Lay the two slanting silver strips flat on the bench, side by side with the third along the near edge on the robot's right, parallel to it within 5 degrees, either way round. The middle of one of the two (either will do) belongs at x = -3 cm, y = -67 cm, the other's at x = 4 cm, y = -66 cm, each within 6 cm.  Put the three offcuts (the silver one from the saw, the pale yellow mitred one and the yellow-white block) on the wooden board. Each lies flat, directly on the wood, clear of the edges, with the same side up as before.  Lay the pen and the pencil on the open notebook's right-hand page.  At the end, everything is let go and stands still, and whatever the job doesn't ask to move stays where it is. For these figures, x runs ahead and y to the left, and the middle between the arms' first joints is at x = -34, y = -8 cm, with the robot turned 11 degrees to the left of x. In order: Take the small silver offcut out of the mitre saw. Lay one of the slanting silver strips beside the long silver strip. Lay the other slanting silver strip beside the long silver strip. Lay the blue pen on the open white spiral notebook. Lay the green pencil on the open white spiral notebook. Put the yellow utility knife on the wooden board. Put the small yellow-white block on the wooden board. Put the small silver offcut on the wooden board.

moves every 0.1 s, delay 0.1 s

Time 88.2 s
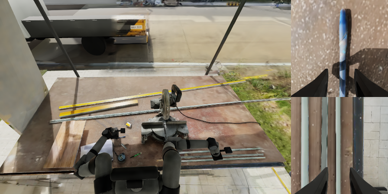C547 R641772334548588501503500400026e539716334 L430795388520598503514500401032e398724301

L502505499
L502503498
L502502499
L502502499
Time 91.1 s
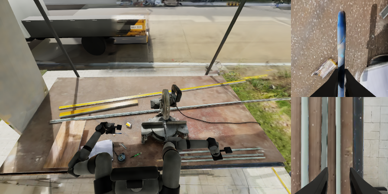C547 R641772334548588501503500400026e539716334 L422779391520598499492501400008e393714303

L471492514500517500500e503480519
L477489512501518500500
L480490507501518499500
L481493497501518500500
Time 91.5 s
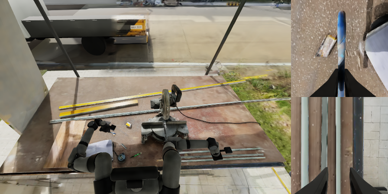C547 R641772334548588501503500400026e539716334 L410778393519598492466499406008e393709308

L479493492501517501500e498483506
L480492484500517501500e492479500
L479490479501516501500
L484491472501516500500
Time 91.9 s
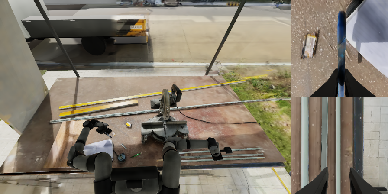C547 R641772334548588501503500400026e539716334 L404777387516598487442499418008e393704309

L489495466500516500500
L493499472500511500500
L493500471499510500500
L495498468500512500500e487480484
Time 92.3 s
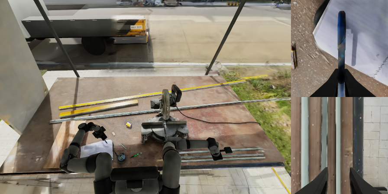C547 R641772334548588501503500400026e539716334 L400776376513598485427499432008e388699303

L495498468500511500500e488480483
L491500468500512501500
L490501467501513501500
L491503468500511501500
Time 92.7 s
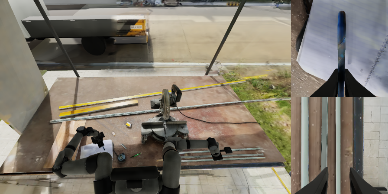C547 R641772334548588501503500400026e539716334 L400777363512598483416500446008e384694297

L492511478500507501500
L495516489500504501500
L499516492500503501500
L501512496501503500500
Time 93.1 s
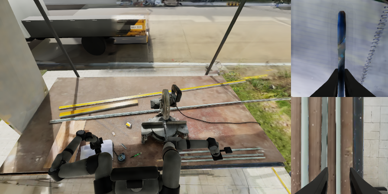C547 R641772334548588501503500400026e539716334 L397783353508598480411498454008e382693293

L500509499
L501506500
L501505500501501500500
L500504502e501510498
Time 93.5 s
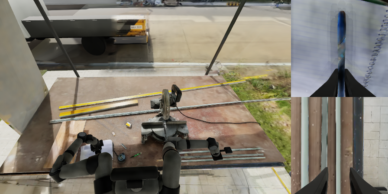C547 R641772334548588501503500400026e539716334 L397787351508598480410498456008e382695292

L501504504e501511499
L502506502
L502507500
L499503501
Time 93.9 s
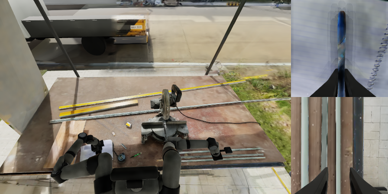C547 R641772334548588501503500400026e539716334 L398789352509598481410500457008e383699292

L498500502
L498498503
L498498503
L498497503
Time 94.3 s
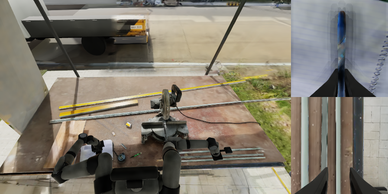C547 R641772334548588501503500400026e539716334 L398790352509598481410500457008e383700292

L498497503
L498498503
L499498502
hold
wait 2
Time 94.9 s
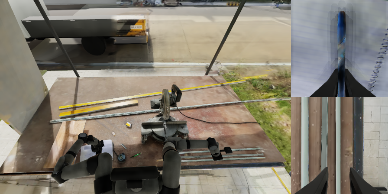C547 R641772334548588501503500400026e539716334 L398790352508598481410499457008e383699292

L500500500500500500523
L500500500500500500523
L500500500500500500515
hold
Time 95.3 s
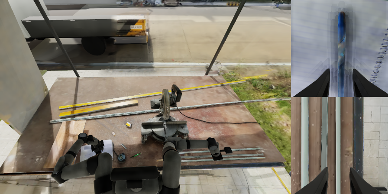C547 R641772334548588501503500400026e539716334 L398790352508598481410499457029e383699292

hold
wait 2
L506480503498497499500
L512460505496494498500
L521464514494490496500
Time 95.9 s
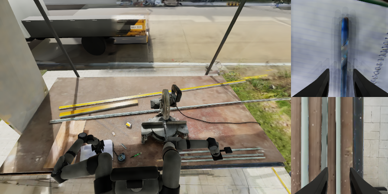C547 R641772334548588501503500400026e539716334 L400786351511597478411500454029e383698293

L526481518491486496500
L535499514489484493500
L540505511489484491500
L537504511491483492500
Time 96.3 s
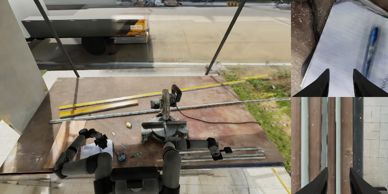C547 R641772334548588501503500400026e539716334 L410779358523593470422499438029e384696297

L537502510493482493500
L536503503495482494500
L538503499496481494500
L535503494497480496500
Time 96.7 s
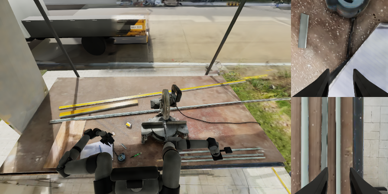C547 R641772334548588501503500400026e539716334 L425779363539587471440500420029e386699299

L530505489497480498500
L530504486498480498500
L528503486499479499500
L526504483499480501500
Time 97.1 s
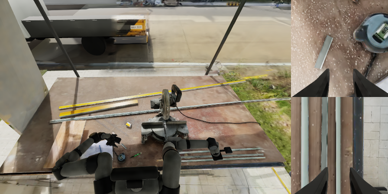C547 R641772334548588501503500400026e539716334 L438779361549585483466501406029e384695295

L526503482499480501500
L527502481499480502500
L526503480499479503500
L527502480499480502500
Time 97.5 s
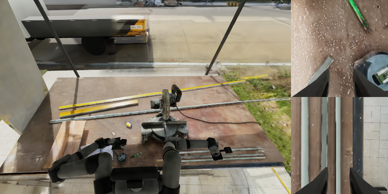C547 R641772334548588501503500400026e539716334 L450780355550586498494501400029e383691291

L527503480499480502500
L527503480499480502500
L529503480498482501500
L521502485498489500500
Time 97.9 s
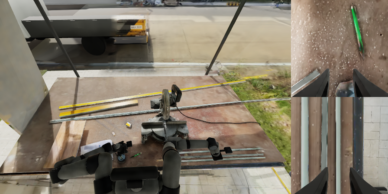C547 R641772334548588501503500400026e539716334 L460780350545588512524502403029e383695291

L517503489499491500500
L514505490499491501500e507509508
L518505486498492500500e508508509
L510502494499494502500
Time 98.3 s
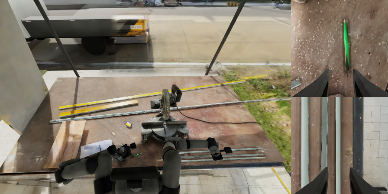C547 R641772334548588501503500400026e539716334 L468782343544588516538498407029e386701292

L506500501501495502500
L506502496500496500500
L505505495e503498507
L504507495e504496509
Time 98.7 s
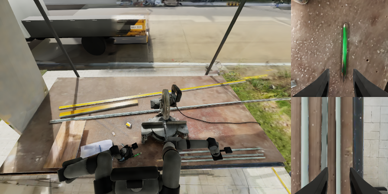C547 R641772334548588501503500400026e539716334 L470782344541589520543500410029e387703294

L503506501
L504504503
L503504499
L501503498
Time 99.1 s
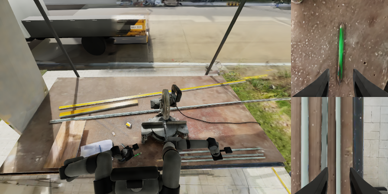C547 R641772334548588501503500400026e539716334 L471784344541589520543500410029e388703296

L500503498e502496504
L500503497e502496504
hold
hold
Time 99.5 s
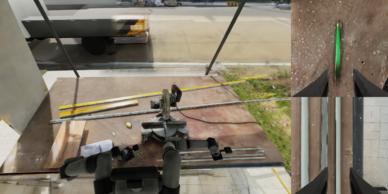C547 R641772334548588501503500400026e539716334 L471785342541589519543499410029e388702296

hold
hold
hold
hold
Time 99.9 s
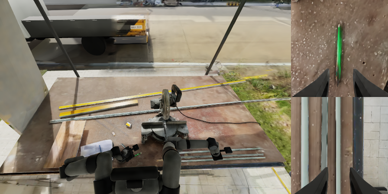C547 R641772334548588501503500400026e539716334 L471785343541589520543500410029e388702296

hold
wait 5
L505509502
L508516505
L509517504
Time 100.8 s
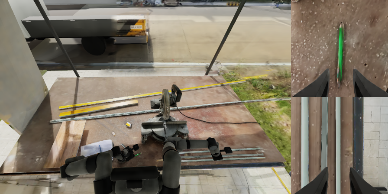C547 R641772334548588501503500400026e539716334 L472787344541589520543500410029e389704297

L508514503500501500500
L506511503
L505509502
L503506500
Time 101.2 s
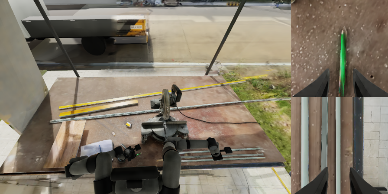C547 R641772334548588501503500400026e539716334 L474792346541589520543501410029e392709299

L503505500
L503506501
L503508501
L502505500
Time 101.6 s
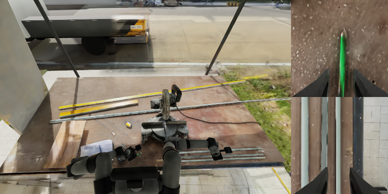C547 R641772334548588501503500400026e539716334 L475794346541589520543501410029e393711299

L502504500
L502504500
L502503500
hold
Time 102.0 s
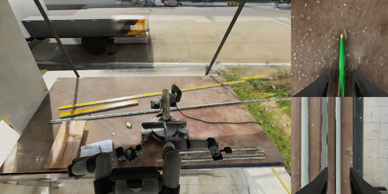C547 R641772334548588501503500400026e539716334 L476796346541589520543500410029e394712300

hold
hold
hold
hold
